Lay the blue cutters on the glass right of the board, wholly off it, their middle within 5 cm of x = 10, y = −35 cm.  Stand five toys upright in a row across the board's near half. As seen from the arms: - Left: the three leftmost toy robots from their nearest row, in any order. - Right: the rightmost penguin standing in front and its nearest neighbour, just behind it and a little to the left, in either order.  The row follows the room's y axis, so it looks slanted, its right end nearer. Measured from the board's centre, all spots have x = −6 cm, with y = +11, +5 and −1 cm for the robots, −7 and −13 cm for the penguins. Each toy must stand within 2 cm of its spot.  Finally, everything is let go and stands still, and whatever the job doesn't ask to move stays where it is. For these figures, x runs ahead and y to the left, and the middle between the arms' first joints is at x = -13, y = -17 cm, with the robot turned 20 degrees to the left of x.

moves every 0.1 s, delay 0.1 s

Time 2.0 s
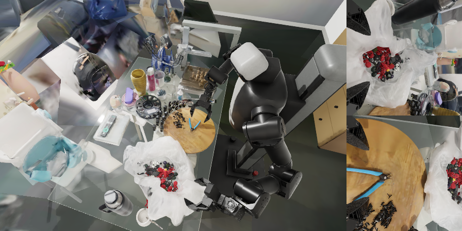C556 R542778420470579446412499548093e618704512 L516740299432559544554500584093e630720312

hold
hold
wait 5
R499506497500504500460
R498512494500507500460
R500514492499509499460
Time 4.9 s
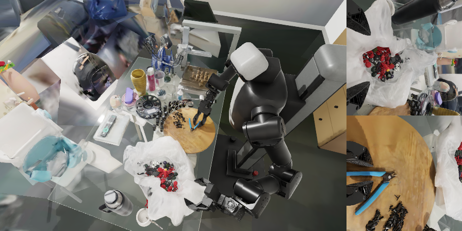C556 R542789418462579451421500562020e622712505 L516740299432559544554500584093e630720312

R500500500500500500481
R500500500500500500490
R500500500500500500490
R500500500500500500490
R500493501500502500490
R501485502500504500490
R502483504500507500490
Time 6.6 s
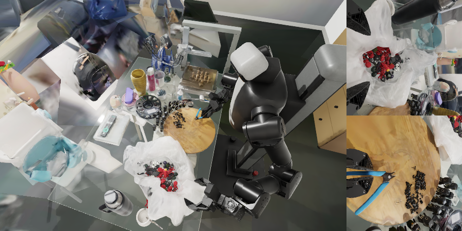C556 R554781435441579483471499596011e652704498 L516740299432559544554500584093e630720312

R517500517499519500490
R517501518500519499490
R518502518500519499490
R516500517499519500490
R519503518500518499490
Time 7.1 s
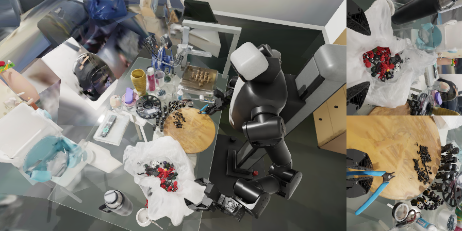C556 R562781444438578503506500600011e666699488 L516740299432559544554500584093e630720312

R519503520500518499490e518490482
R519503520500519499490
R518507519500517499490
R517510517500516499490
R514513514501513499490
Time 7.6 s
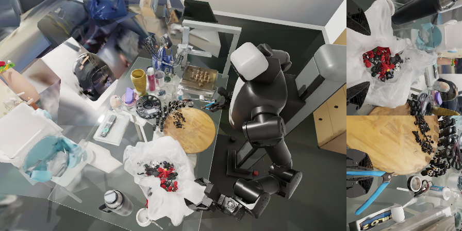C556 R570783454443579523538500593011e675695479 L516740299432559544554500584093e630720312

R510513510500511499490
R506509504500506499490
R503508501
R500509501
R500510501
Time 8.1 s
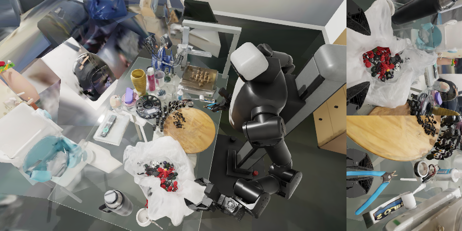C556 R573788456446579529546499589011e677696473 L516740299432559544554500584093e630720312

R499508501
R500506500
R499505500
R499506500
R499506500
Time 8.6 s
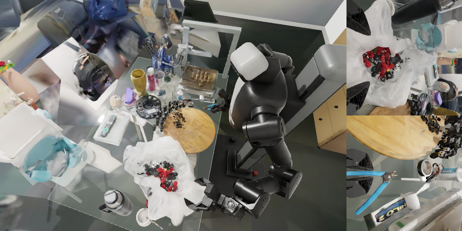C556 R574792457446579529546499589012e677697472 L516740299432559544554500584093e630720312

R499504500
hold
hold
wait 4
R501501499500500500527
R501501499500501500527
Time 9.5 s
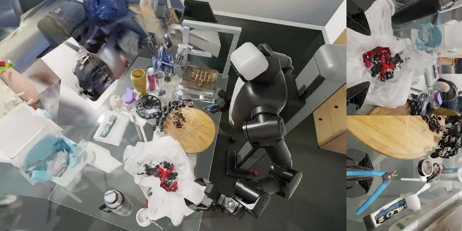C556 R573793457446579529546499589015e676698472 L516740299432559544554500584093e630720312

R500500500500501500522
R499499500500500501508
R499498501
hold
hold
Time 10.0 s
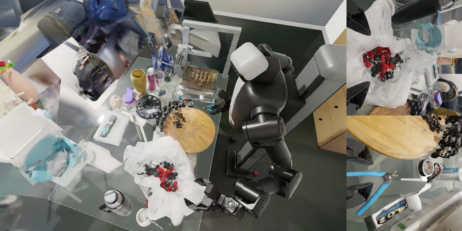C556 R573793457446579529547500588037e677698472 L516740299432559544554500584093e630720312

hold
R499489501
R499479501500499500500
R496475502500498499500
R494475503500497499500
R486476505500496499500
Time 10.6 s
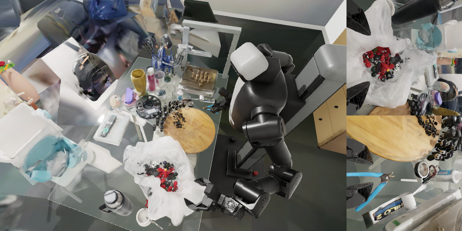C556 R572785456446580527544500590037e676696475 L516740299432559544554500584093e630720312

R482479506500495499500
R471480509500494500500
R466484510500493499500
R459487513501493500500
R458490513501493501500
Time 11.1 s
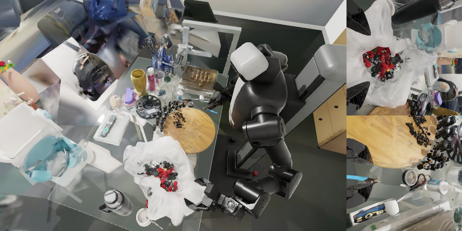C556 R561778458447583518532500595037e668702483 L516740299432559544554500584093e630720312

R463492512501494501500
R464496513501493500500
R461498512501492499500
R458497514501493499500
R472496510501496501500
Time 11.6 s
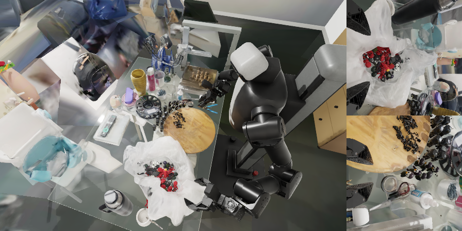C556 R544777461448585510518500598037e651713490 L516740299432559544554500584093e630720312

R472496511501496501500e472505514
R469500507499493498500
R463498511500493499500
R474497507501496500500
R479498505501497500500
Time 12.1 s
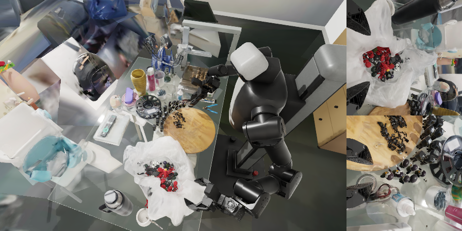C556 R530777466448585506510499600037e635717496 L516740299432559544554500584093e630720312

R481500503500497499500
R481499505500497500500
R485498504
R489499504500498499500
R491500502
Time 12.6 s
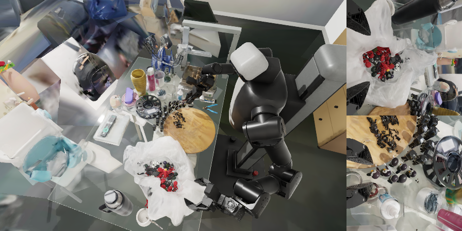C556 R523777467450586502505500600037e626718498 L516740299432559544554500584093e630720312

R491499502
R494499500500498500500
R494499500
R494500502
R493500502
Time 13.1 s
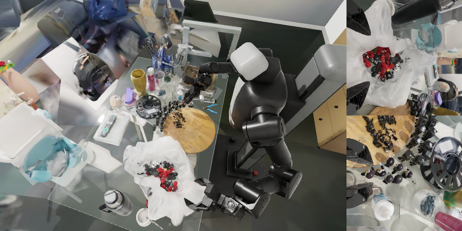C556 R519777468450586502503500600037e622718499 L516740299432559544554500584093e630720312

R496500501
R498499500
hold
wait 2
R501501499
R502503499
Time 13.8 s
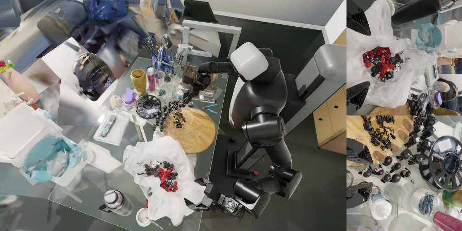C556 R518777468450586502503499600037e621718499 L516740299432559544554500584093e630720312

R503507498
R503508498
R502510498
R501511499
R501510499
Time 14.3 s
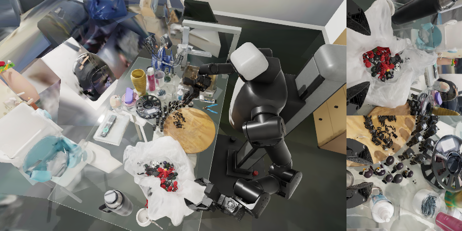C556 R519781468449586502503499600037e623718498 L516740299432559544554500584093e630720312

R501508499
R501507499
R501507499
R501507499
R501507500
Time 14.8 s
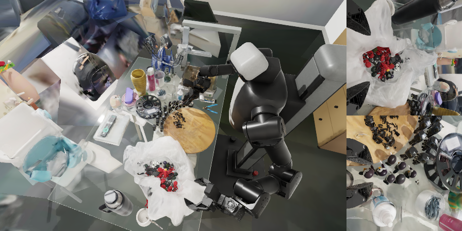C556 R519784468450586502503499600037e623718498 L516740299432559544554500584093e630720312

R501505500
R501502499
hold
hold
hold
R500500500500499500475
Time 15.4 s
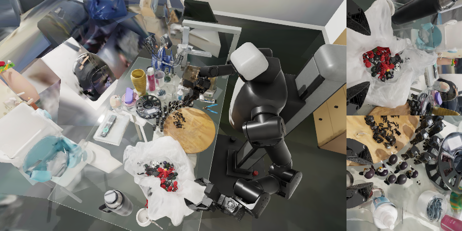C556 R519786468450586502503500600037e623718498 L516740299432559544554500584093e630720312

R500500500500499500475
R500500501500500500481
R500500501500500500490
R500500501500500500490
R500500501500500500490
R501496501
R503492502
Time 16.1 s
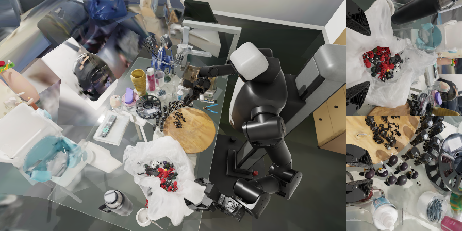C556 R520785467450587501502500600022e623718498 L516740299432559544554500584093e630720312

R502483503
R500477502
R500476500
R502478498
R508482494
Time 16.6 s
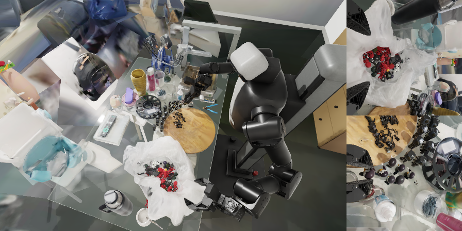C556 R521776467450587501502500600022e624717499 L516740299432559544554500584093e630720312

R513485490
R520491483500499500490
R525495479500498500490
R522498482
R522499482499499500490
